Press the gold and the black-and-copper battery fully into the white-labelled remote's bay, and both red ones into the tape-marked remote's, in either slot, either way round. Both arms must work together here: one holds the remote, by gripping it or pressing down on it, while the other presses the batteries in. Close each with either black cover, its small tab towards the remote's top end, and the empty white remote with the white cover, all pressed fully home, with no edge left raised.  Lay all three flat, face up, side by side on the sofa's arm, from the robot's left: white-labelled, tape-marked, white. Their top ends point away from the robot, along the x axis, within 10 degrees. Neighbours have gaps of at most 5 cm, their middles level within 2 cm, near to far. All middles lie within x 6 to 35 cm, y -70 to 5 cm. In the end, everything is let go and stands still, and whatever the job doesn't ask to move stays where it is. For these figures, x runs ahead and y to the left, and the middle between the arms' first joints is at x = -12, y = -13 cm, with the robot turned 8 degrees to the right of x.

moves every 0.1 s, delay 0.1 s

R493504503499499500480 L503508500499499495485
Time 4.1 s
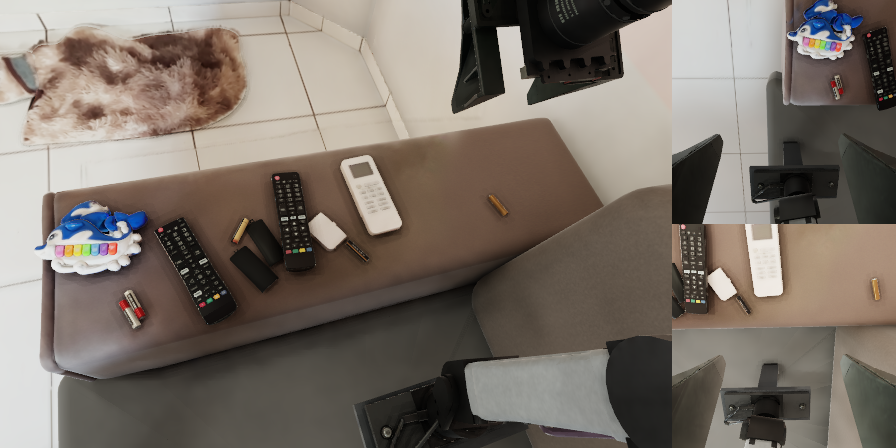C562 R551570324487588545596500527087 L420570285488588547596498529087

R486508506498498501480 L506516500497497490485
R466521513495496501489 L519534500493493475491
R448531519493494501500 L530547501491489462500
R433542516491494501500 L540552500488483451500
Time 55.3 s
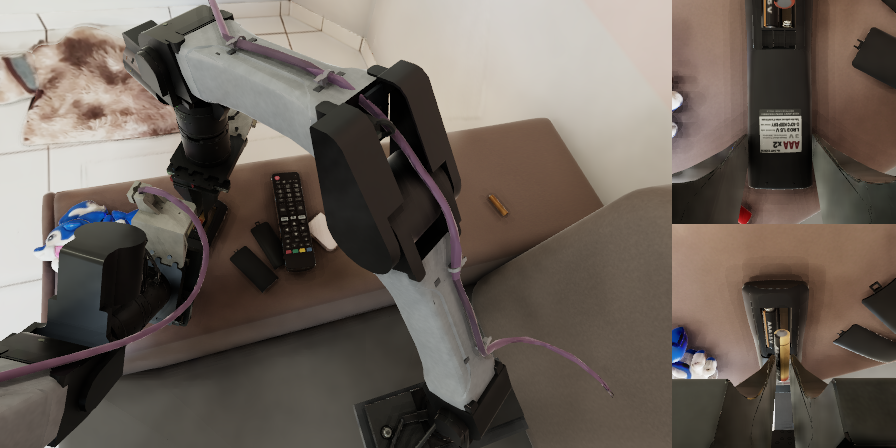C562 R474636319499600495596500474009 L467644297518570570597500475046

R499507495495499502491 L500502498
R499506496 L500502498
R499508497 L500502498
R501509497 L500502498
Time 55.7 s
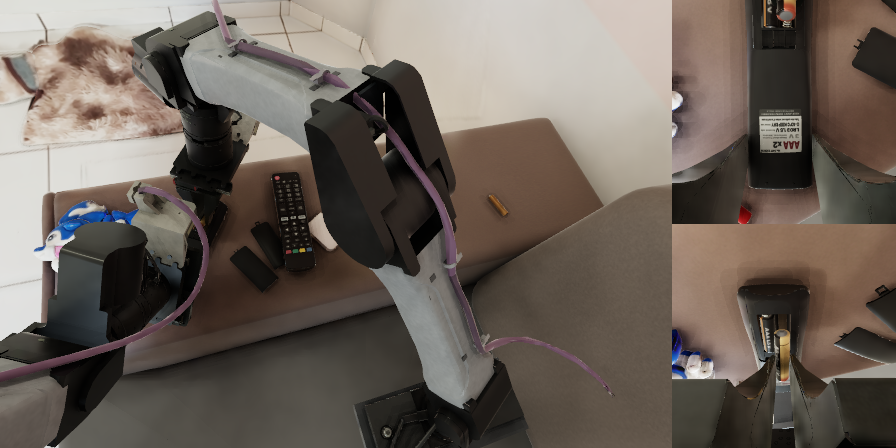C562 R473638318497599490597500474010 L467644297518570570597500475046

R501509497 L500502498
R502508497 L500502498
R502508496 L500502498
R502508496 L500502498
R503508496 L500502498
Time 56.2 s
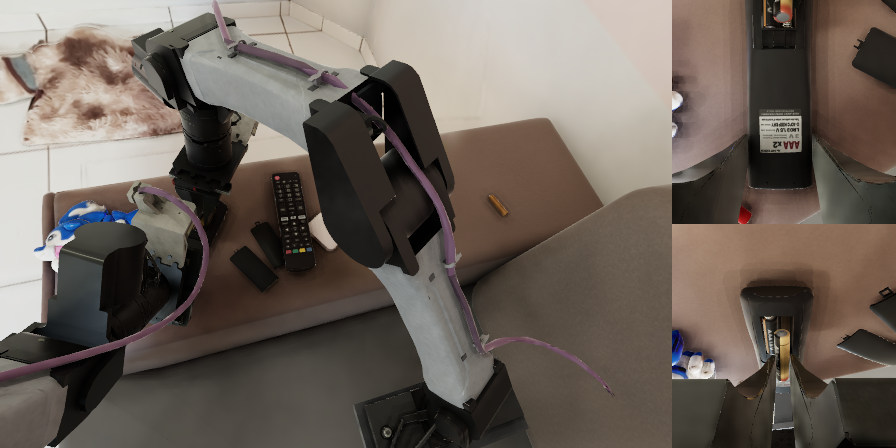C562 R473639318496599490597501474010 L467644297518570570597500475046

R502505497 L500502498
R501502498 L500502498
L500502498
L500502498
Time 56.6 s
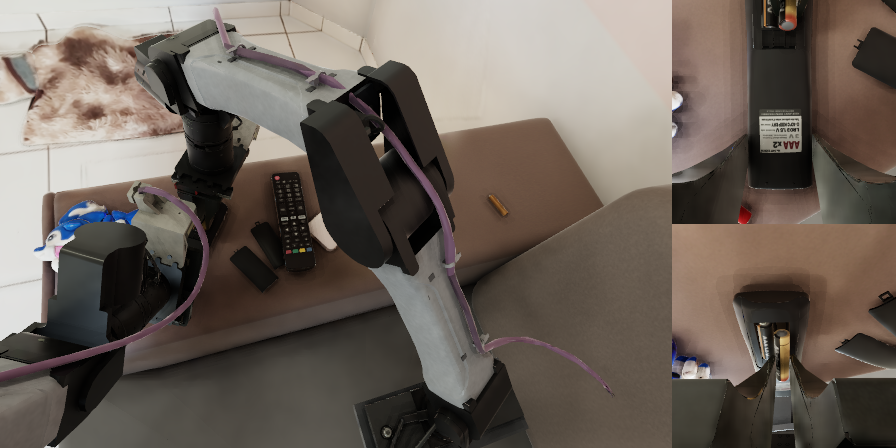C562 R473640317497599489597500474010 L467644297518570570597500475046

L500502498
L500502498
R501500501 L500502498
R502500503 L500502498
R502500505 L500502498
R502500507 L500502498
R501500508 L500502498
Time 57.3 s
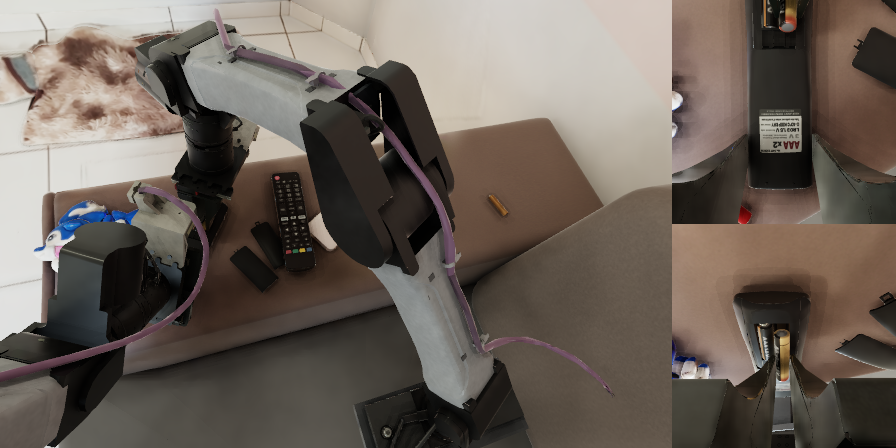C562 R473641317497599488597500474010 L467644297518570570597500475046

R501499509 L500502498
R500497509 L500502498
R500497508 L499502498
R500497508 L500502498
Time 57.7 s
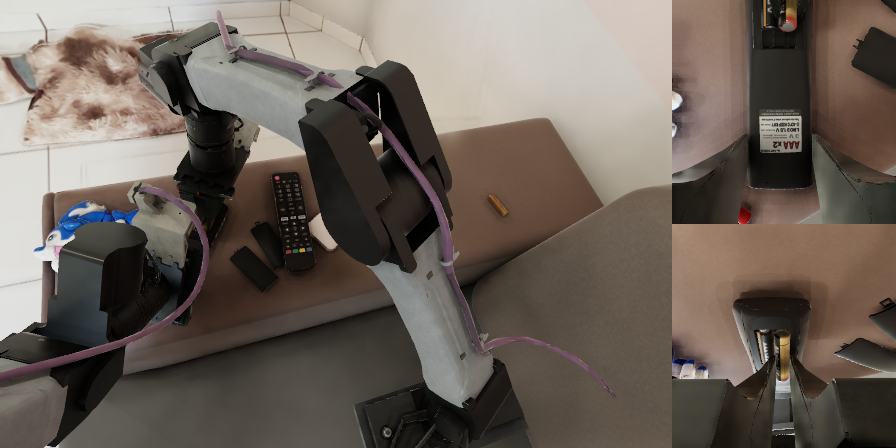C562 R474641317496599487597500475010 L467644297518570569597500474046

R500497508 L500502498
R500497508 L500502498
R500497507 L499502498
R499498504 L500502498
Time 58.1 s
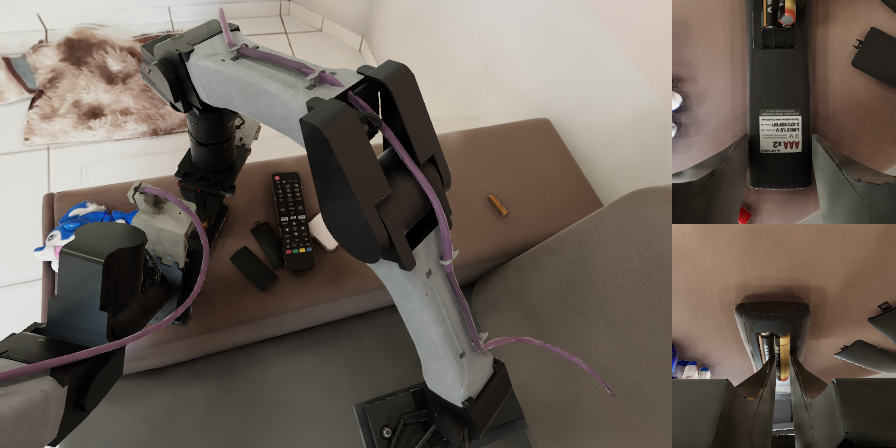C562 R474641319496599487597501474010 L467644297518570569597500474046

R499498502 L500502498
L499502498
L500502498
R499499500501500500514 L500502498
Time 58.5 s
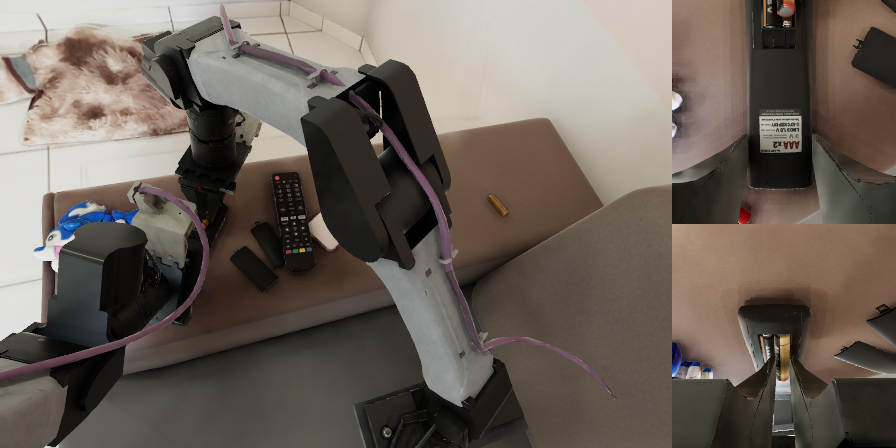C562 R474641319496599488597501474010 L467644297518570569597500474046

L500502498
L500502498
R499499500500501500490 L500502498
R499499500500501500489 L500502498
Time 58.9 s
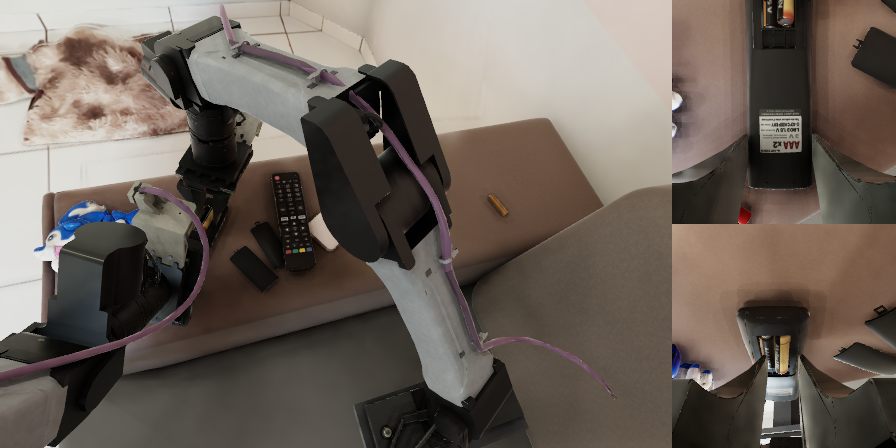C562 R474641320497599489597500474020 L467644297518570569597500474046

R499499500500501500494 L500502498
L499502498
L499502498
L500502498
R499500498 L500502498
R499500497500500500500 L499502498
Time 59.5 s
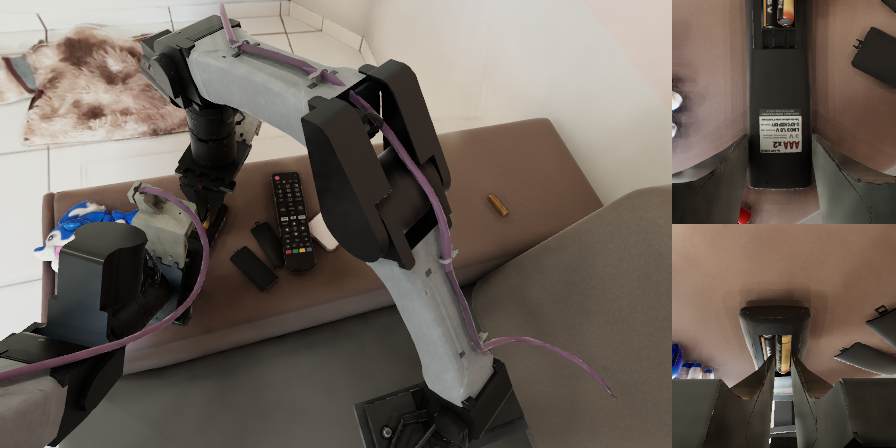C562 R474641320497599489597500474012 L467644297518570569597500474046

R498497496 L499502498
R498495495 L500502498
R497491493504499499500 L500502498
R496488492508499499500 L500502498
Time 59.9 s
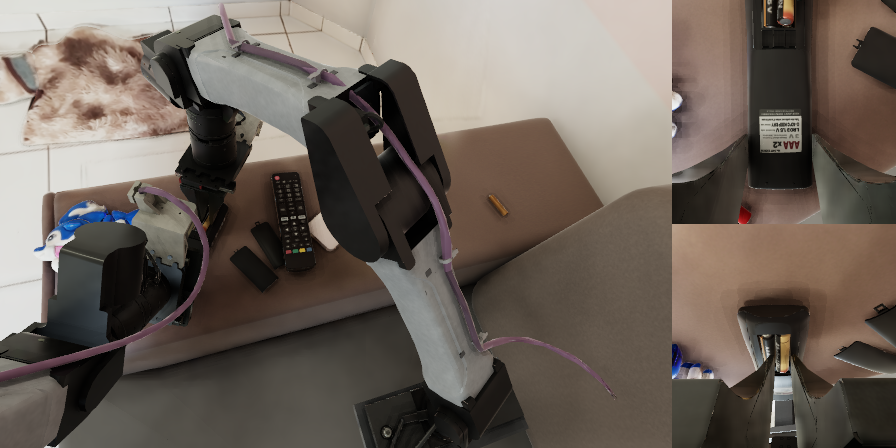C562 R474641320497599489596500473012 L467644297518570569597500474046

R496487491509499499500 L500502498
R498485492509499499500 L499502498
R499486496507500500500 L499502498
R499488498506500501500 L500502498
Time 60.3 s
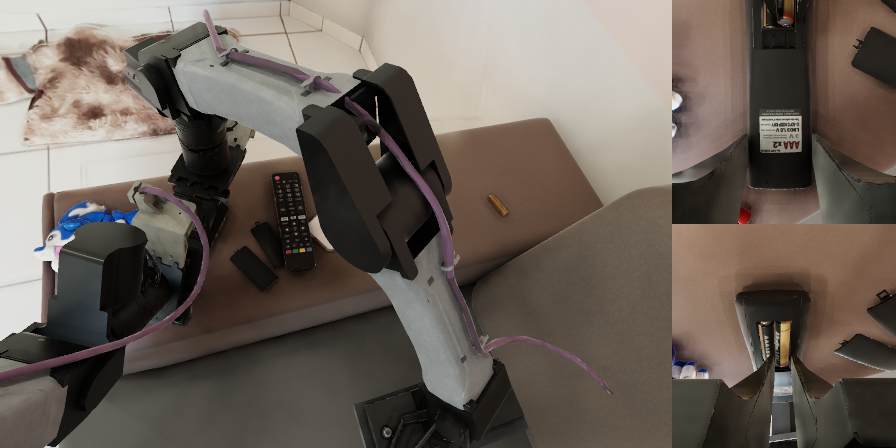C562 R473640317501600494597498475012 L467644297518570569597500474046

R499489499504500502500 L500502498
R499489498503500502500 L499502498
R499488497503500502500 L499502498
R499488497503500502500 L499502498
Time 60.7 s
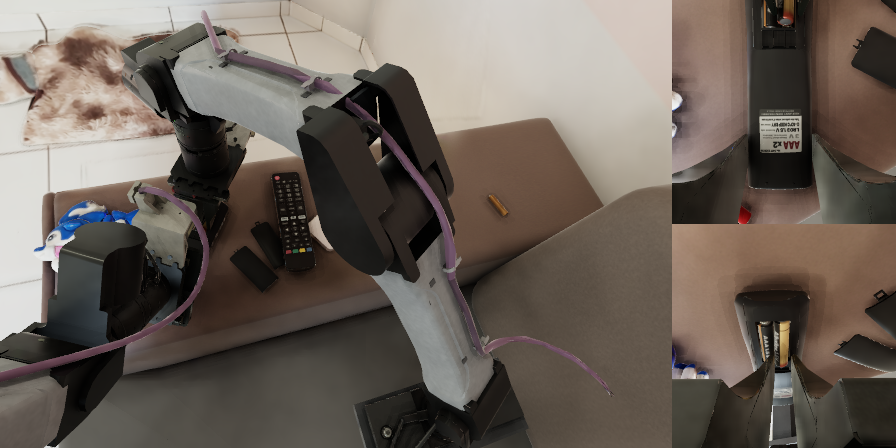C562 R474640317502600496596497474012 L467644297518570569597500474046

R498489498502499502500 L500502498
R498494499 L500502498
L499502498
L499502498
